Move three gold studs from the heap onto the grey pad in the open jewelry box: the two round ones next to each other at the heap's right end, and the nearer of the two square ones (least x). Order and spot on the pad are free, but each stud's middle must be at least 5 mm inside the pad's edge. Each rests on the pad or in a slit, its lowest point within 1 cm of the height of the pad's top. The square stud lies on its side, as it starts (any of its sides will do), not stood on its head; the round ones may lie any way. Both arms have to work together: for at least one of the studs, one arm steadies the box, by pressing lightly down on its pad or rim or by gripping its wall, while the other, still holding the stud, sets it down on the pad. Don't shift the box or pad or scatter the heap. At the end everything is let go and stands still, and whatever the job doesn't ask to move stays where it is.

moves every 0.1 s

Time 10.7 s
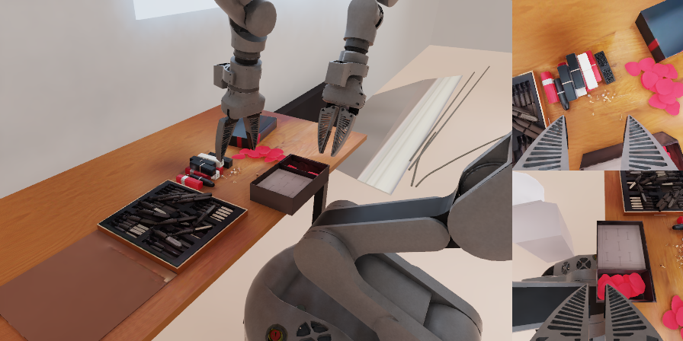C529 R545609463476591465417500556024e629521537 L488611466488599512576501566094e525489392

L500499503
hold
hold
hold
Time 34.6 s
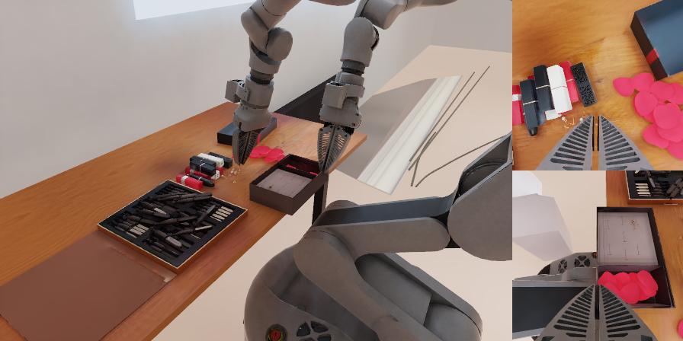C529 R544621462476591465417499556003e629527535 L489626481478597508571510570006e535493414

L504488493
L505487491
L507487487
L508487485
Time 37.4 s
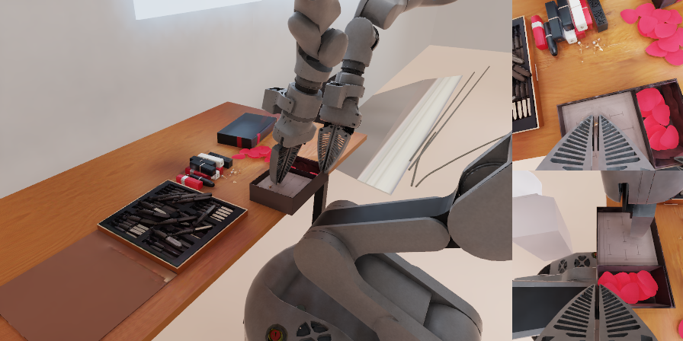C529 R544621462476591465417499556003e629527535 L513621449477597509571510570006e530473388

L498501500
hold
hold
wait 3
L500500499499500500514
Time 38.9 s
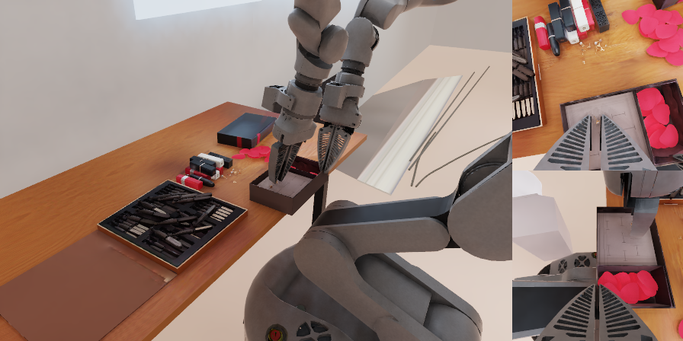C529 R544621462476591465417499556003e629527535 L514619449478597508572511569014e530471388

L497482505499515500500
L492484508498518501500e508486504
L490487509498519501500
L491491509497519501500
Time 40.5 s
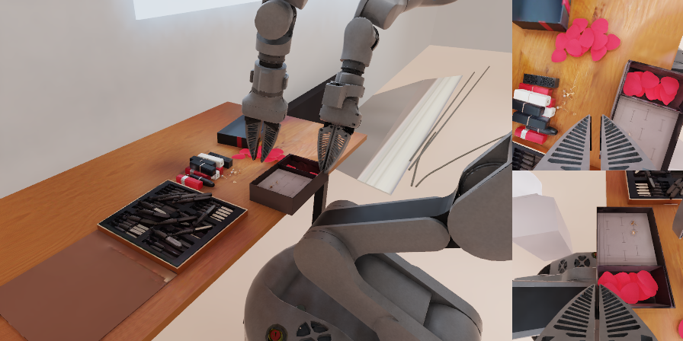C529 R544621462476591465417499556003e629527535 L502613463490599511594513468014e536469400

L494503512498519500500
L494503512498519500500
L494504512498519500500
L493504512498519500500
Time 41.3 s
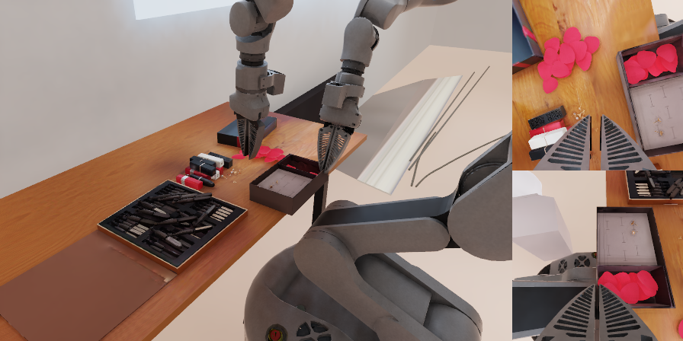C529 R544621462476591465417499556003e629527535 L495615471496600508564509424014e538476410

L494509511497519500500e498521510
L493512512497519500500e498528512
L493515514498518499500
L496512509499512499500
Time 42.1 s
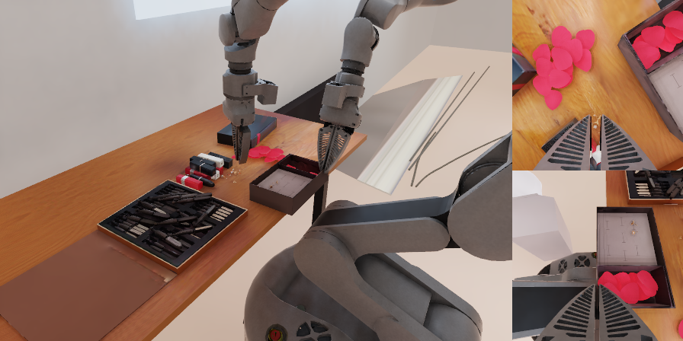C529 R544621462476591465417499556003e629527535 L490623478497600505541506409014e538493418

L498508504
L500505502
L501505501
L500505500
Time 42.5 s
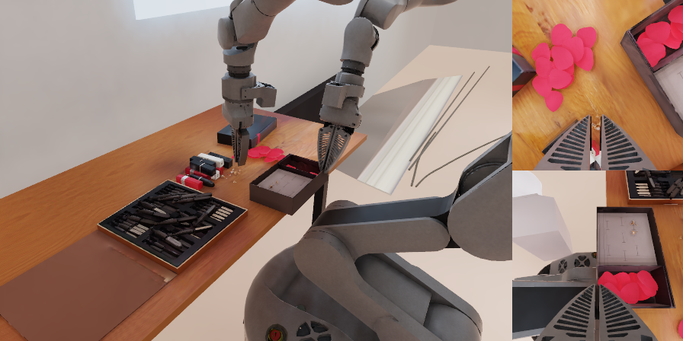C529 R544621462476591465417499556003e629527535 L489625479498600506540506409014e539496419

L500506500
L501506500
L501506501
L501504501
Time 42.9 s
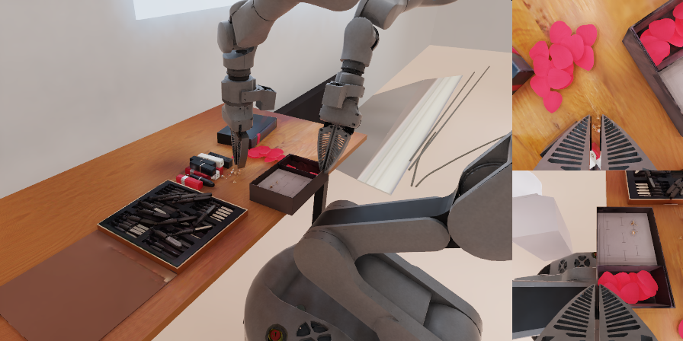C529 R544621462476591465417499556003e629527535 L489627480498600506540506409014e539498420

L501502500
hold
hold
hold
L501502500
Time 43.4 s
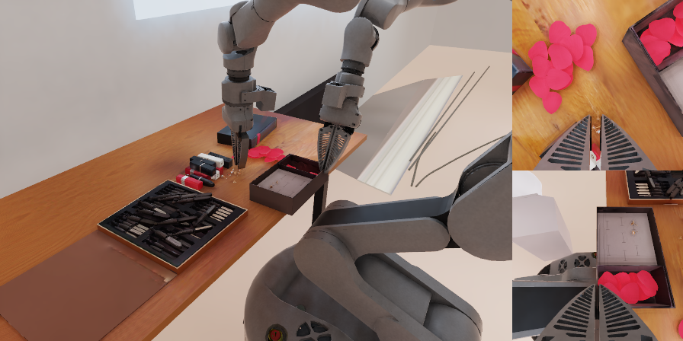C529 R544621462476591465417499556003e629527535 L489627480498600505540506409014e539499420

L502504500499502500500
L502504500
L501504500
L500503500
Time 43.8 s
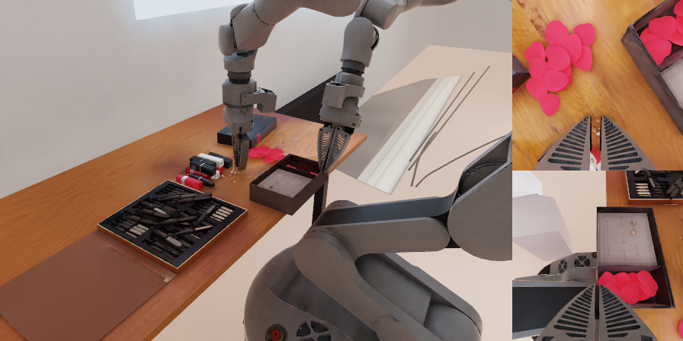C529 R544621462476591465417499556003e629527535 L489628480498600505539505408014e540500421

L501503500
L501503500
L500504500
L500504500
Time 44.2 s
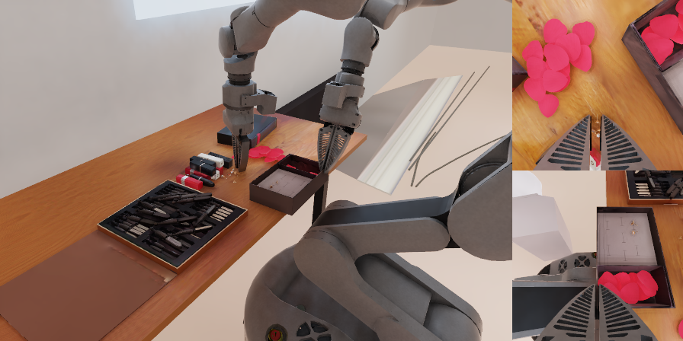C529 R544621462476591465417499556003e629527535 L489630480498600505539505408014e540502421

L500503500
hold
hold
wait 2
L500500501500500500495
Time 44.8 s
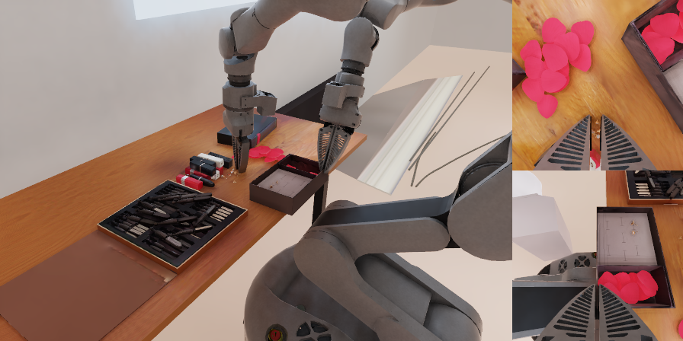C529 R544621462476591465417499556003e629527535 L489630480498600505539505408012e540502421

L500500501500500500495
L501501500500500500495
L500501499500500500495
hold
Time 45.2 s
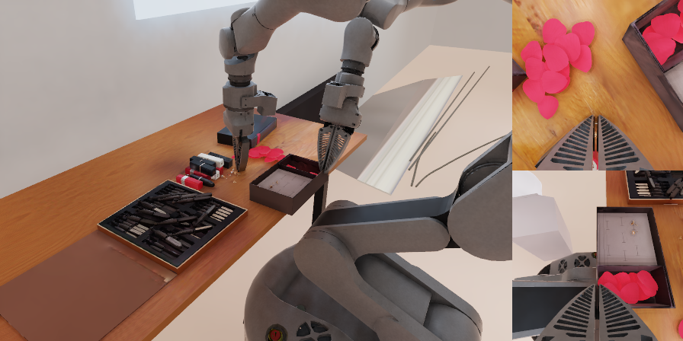C529 R544621462476591465417499556003e629527535 L489630480498600505538505408004e540502421

hold
L500497499
L500494499500500500508
L498491500
L497488500
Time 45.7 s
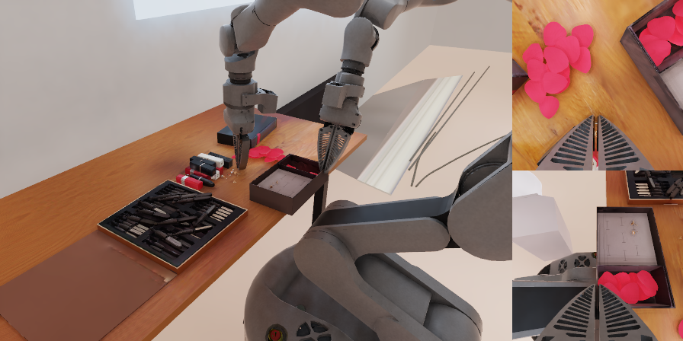C529 R544621462476591465417499556003e629527535 L490628480498600505538505407004e540500421

L499492500
L499496500
hold
hold
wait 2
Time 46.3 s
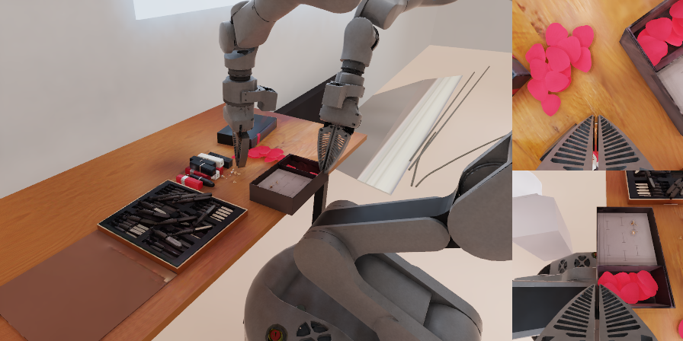C529 R544621462476591465417499556003e629527535 L489627480498600505538505408004e540499421

hold
hold
hold
L501495499
L502491498
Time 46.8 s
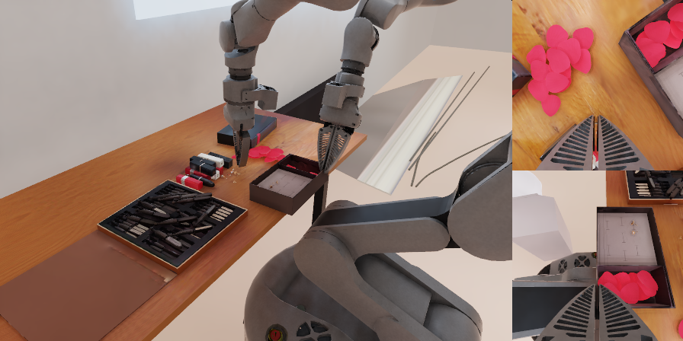C529 R544621462476591465417499556003e629527535 L490626479498600505538505408004e539497420

L503488495
L505488493
L507488490
L508488489
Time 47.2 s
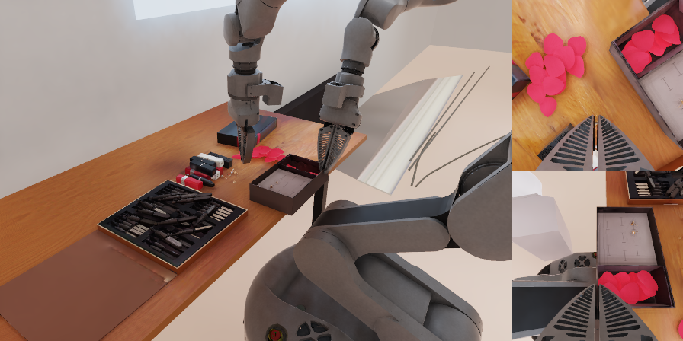C529 R544621462476591465417499556003e629527535 L494622476498600505538505408004e538489416

L510488488
L511489487
L512490486
L513490485
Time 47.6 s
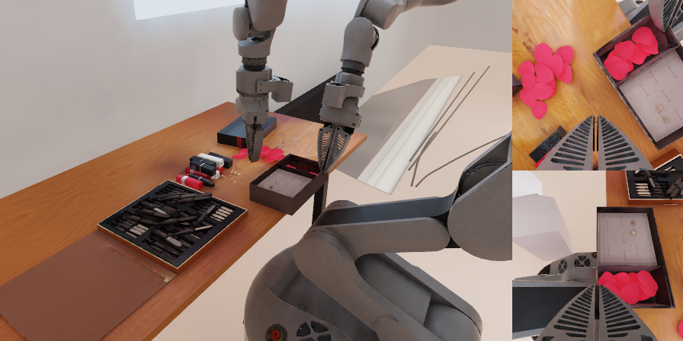C529 R544621462476591465417499556003e629527535 L499618471498600505538505408004e537479411

L514491484
L515492483
L516494481
L517495480
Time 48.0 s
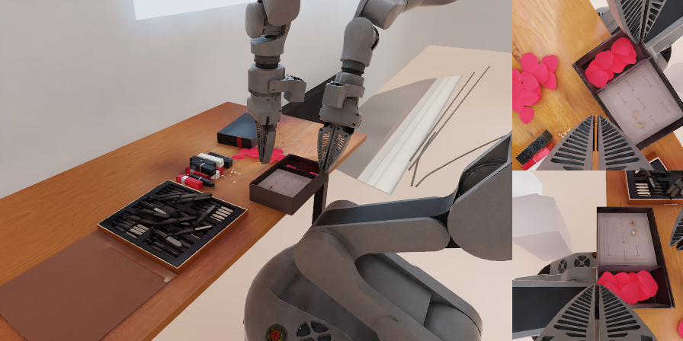C529 R544621462476591465417499556003e629527535 L507616464498600505538505408004e537471405

L518498481
L517500482e497489483
L514503485e496494486
L510505489500499500500
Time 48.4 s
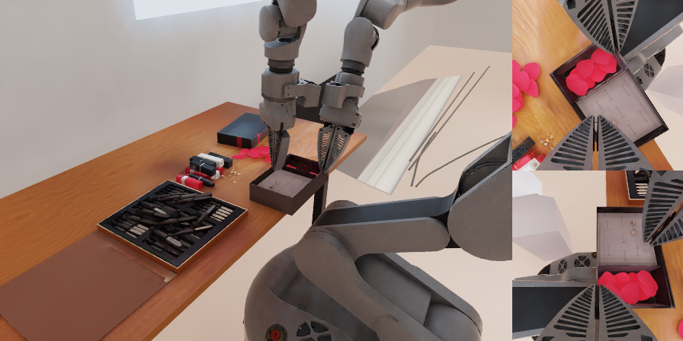C529 R544621462476591465417499556003e629527535 L514617457498600504539505408004e537467400

L506507493
L504509494
L503509496
L502510497
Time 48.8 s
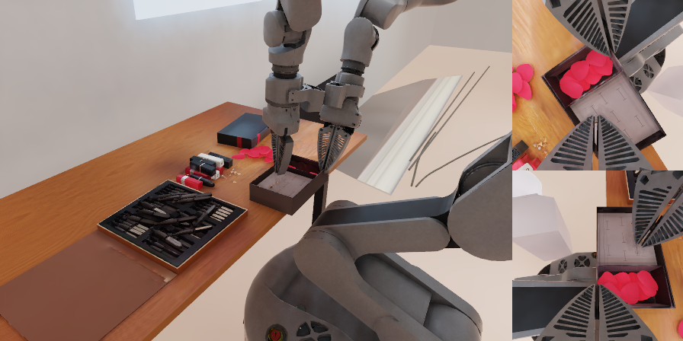C529 R544621462476591465417499556003e629527535 L515619455498600505539505408004e536468400

L501509498
L500508498
L499506499
L498506499
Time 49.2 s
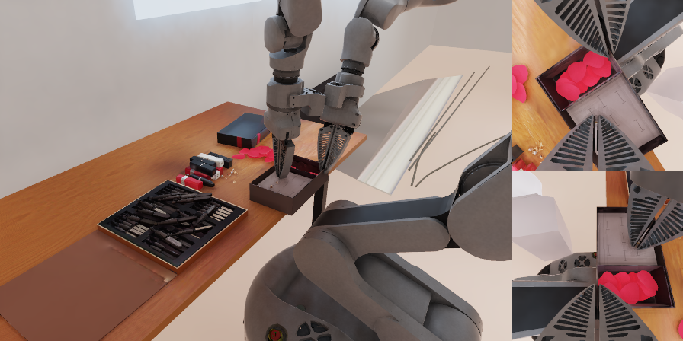C529 R544621462476591465417499556003e629527535 L516621455499600504540505408004e536469400

L497504500
L497502500
L497502500
L498502500
L498502500
L498501499
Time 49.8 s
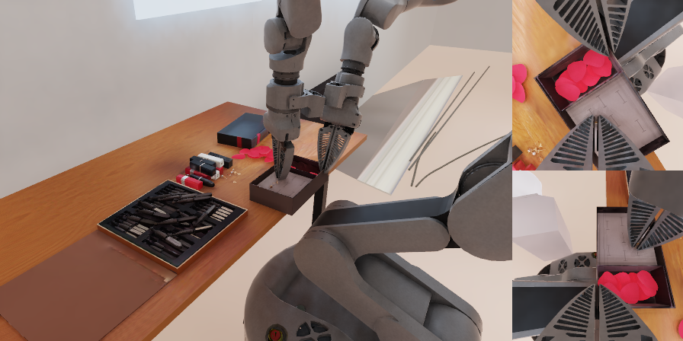C529 R544621462476591465417499556003e629527535 L516622455499600504539505408004e535470400

hold
hold
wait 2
R500500500500500500522 L500499500500500500514
R500500500500500500522 L500499500500500500514
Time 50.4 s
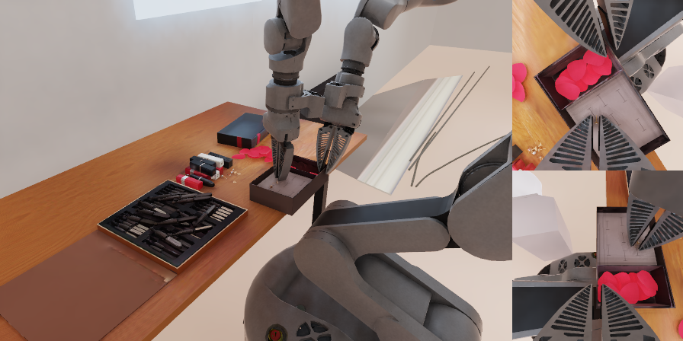C529 R544621462476591465417499556016e629527535 L516622455498600504539505408012e535470400

R500500500500500500513 L500499500500500500509
hold
hold
hold
R500495500 L500495500
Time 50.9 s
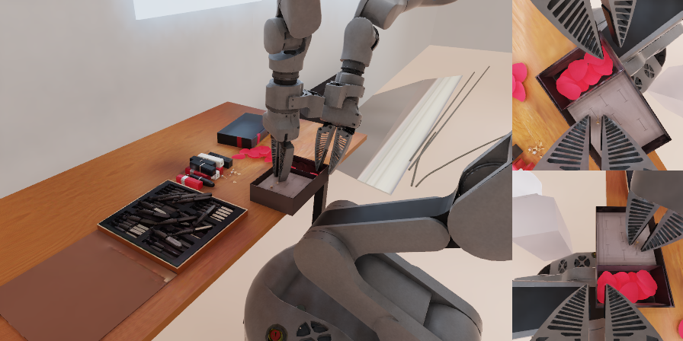C529 R544621462476591465417499556023e629526535 L515622455498600504539505408017e536469400

R500490500 L500490500
R501486501 L500485500
R502485502 L499481501
R502482503 L497480503
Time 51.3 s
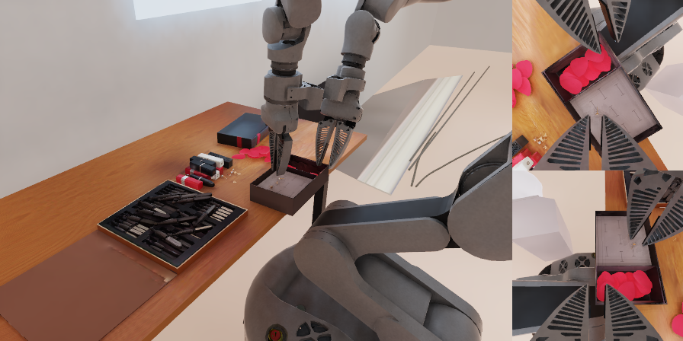C529 R544617463476591465417499556023e630524536 L514616454497600503539504408017e537466398

R503479504 L497480504
R503482504 L493481505
R502486503 L490482506
R501492501 L487486506
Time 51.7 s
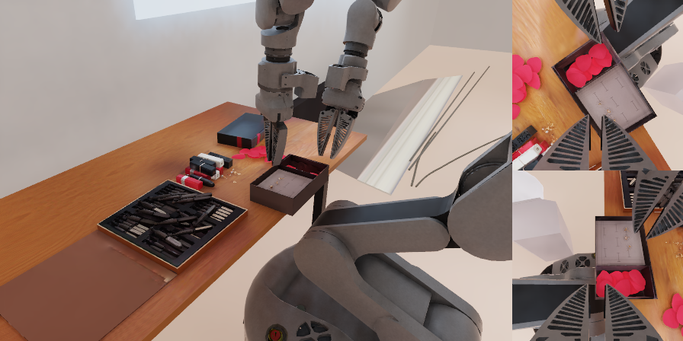C529 R545611465476591465417499556023e631521537 L510609454498600503540504408017e537463396

R501496500 L485488506
R501498499 L490493505
R501498499 L497498503
R501498499 L501500502
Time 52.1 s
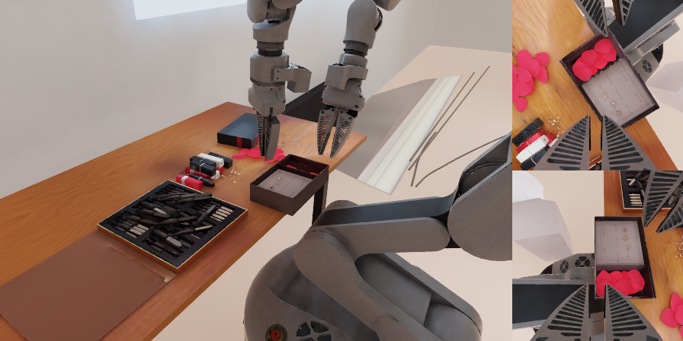C529 R545611465476591465417499556023e631521537 L507607455498600504540504408017e537463396

R501498498 L501500502
R501498498 L501500502
L501500502
hold
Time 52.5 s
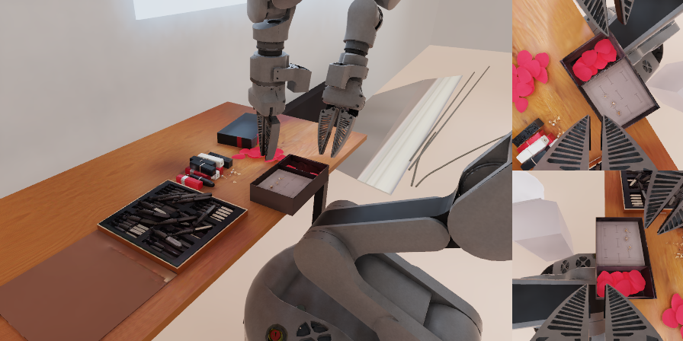C529 R545610464476591465417499556023e631521537 L507607455498600504540505408017e537463396

hold
hold
hold
hold
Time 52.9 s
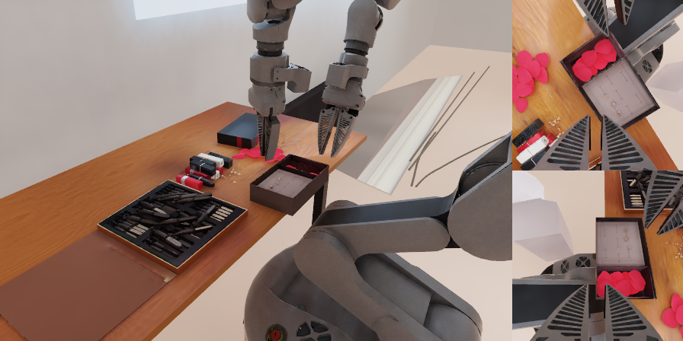C529 R545610464476591465417499556023e631521537 L507607455498600504539505408017e537463396

hold
hold
hold
hold
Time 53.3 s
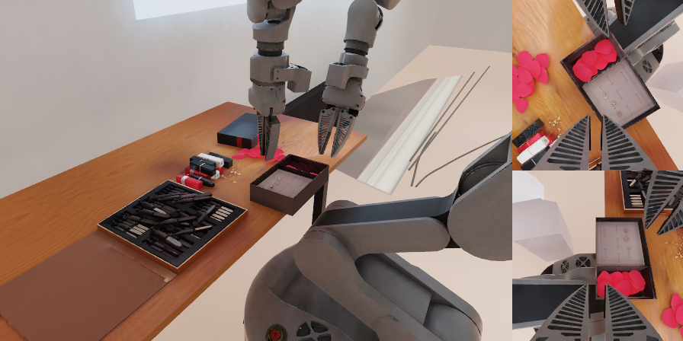C529 R545610464476591465417499556023e631521537 L507607455498600504539505408017e537463396

hold
hold
hold
hold
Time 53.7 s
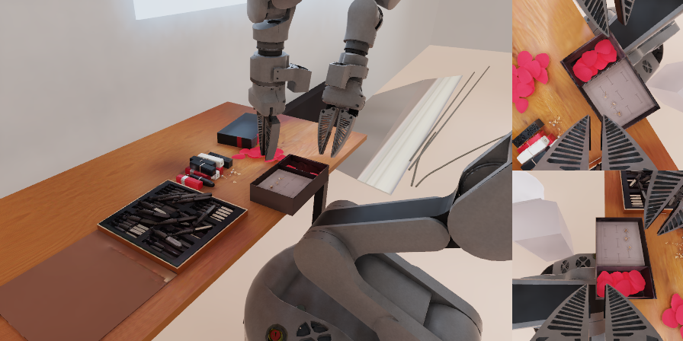C529 R545610464476591465417499556023e631521537 L507607455498600504539505408017e537463396

done
